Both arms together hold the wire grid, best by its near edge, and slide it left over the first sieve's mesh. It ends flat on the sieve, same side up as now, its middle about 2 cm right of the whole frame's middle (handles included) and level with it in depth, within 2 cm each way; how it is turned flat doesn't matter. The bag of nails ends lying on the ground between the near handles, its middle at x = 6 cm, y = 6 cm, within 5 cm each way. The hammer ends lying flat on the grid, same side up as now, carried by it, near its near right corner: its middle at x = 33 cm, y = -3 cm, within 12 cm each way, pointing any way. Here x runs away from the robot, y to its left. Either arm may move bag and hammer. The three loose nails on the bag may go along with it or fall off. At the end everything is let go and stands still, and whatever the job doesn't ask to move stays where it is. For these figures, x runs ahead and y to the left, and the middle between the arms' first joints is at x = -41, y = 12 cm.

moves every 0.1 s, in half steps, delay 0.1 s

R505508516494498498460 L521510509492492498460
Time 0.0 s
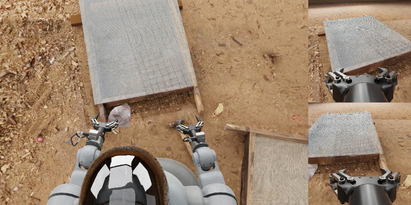C569 R541808346484558580598502519098e572754200 L437804349511556582599502485097e418755199

R510516532488496497460 L541520518486484499460
R515518549486494495460 L564520529484482497460e549538557
R517524551484494495460e587504599 L566526529480480495460e459530590
R512518539488496495469e607484588 L551518523486488497471
R520526537483492489482 L549522519484490501484
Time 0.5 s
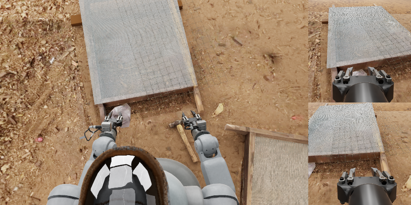C569 R543812357483567572598502521033e583755217 L449809354500567574600498501030e421761212

R517534547479490491494 L557532521480482499500
R528526543485490487500 L549518523488488501500
R526532537483492489500e576438616 L551522521486488499500e526516577
R520536545477492491500e567426637 L551532521480482497500e543516588
R532526544485494489500 L547518526486486499500
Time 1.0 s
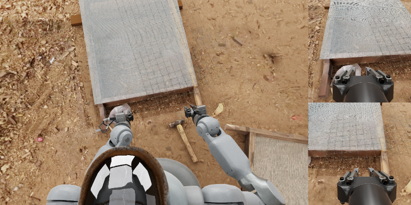C569 R545817369481578559596503528027e605742246 L461815359491578562599498517027e421765233

R532534536483494489500 L547524520484486499500
R518540543477492491500e521426625 L553532519480482499500e574506572
R527524547485494491500e514432605 L547520522486486497500e546500568
R530534532492498492500 L543524522490492501500
R520542533494498496500 L547532524492492500500
